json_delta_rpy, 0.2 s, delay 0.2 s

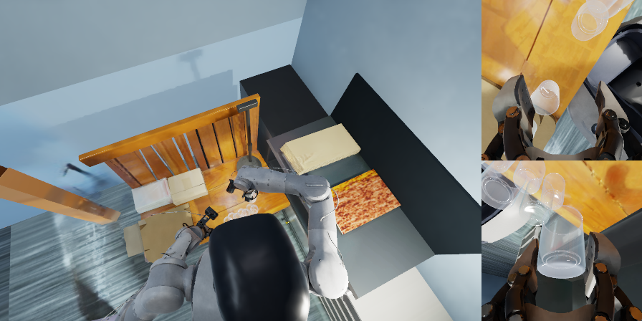R 372 -54 204, -9 -15 -98, 90 -44 -1, 51. L 237 179 133, 36 -31 -88, -64 -77 1, 75. Camera 57 11 1359, 42 -1 -91, -4 -100 -1

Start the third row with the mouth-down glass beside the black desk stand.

{"right": {"position": {"x": -12.0, "y": 11.9, "z": 0.3}, "rotation": {"roll": -0.2, "pitch": -0.4, "yaw": -1.9}, "grip": 0.08}, "left": {"position": {"x": -2.7, "y": 8.0, "z": -4.2}, "rotation": {"roll": 0.5, "pitch": 0.6, "yaw": 1.4}, "grip": 0.60}}
